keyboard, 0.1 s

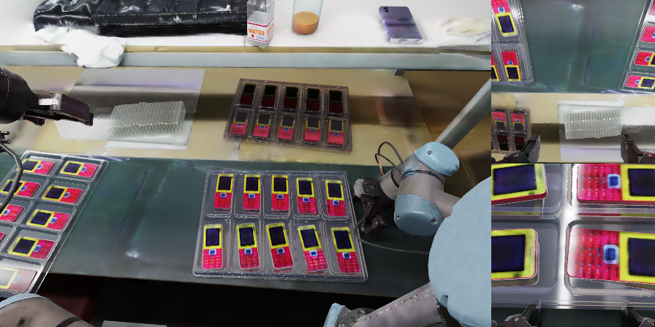R 297 747 311, -26 97 1, 4 0 100, 88. L -343 339 338, 3 88 48, -100 0 6, 88. Camera 754, -3 83 56, 100 4 0

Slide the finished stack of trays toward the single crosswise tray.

R> a8
